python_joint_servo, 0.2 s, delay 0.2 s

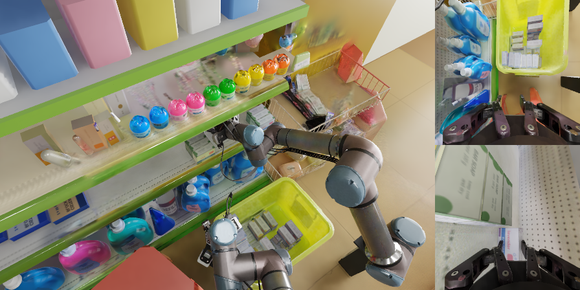R joints 106 -49 79 -180 -92 98, 829 53 596, 84 20 -50, 51 2 86, 46. L joints 64 -112 137 -128 -84 -114, 388 311 514, 25 0 -97, -97 0 -25, 46. Camera 111 465 1584, 49 -32 -81, -54 -84 0
right.servo_j([1.857, -0.849, 1.374, -3.147, -1.606, 1.709])
right.gripper.move(0.046)
left.servo_j([1.116, -1.962, 2.389, -2.228, -1.466, -1.998])
left.gripper.move(0.046)

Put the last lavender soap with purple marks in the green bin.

right.servo_j([1.867, -0.890, 1.466, -3.197, -1.615, 1.714])
